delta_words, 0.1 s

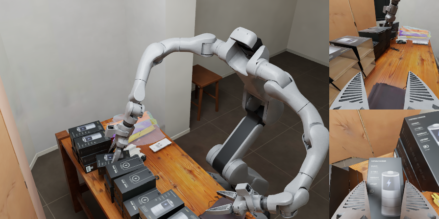R -290 1229 1322, -41 91 -10, -23 0 97, 102. L 228 1211 1007, -78 47 42, 49 4 87, 119. Base. Head 0 49. Camera 1353, 0 56 83, 100 0 0

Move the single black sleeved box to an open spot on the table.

R right 10 down 3 away 13 tipaway 1 ccw 7 tipleft 1 close 3 L right 0 B500500500
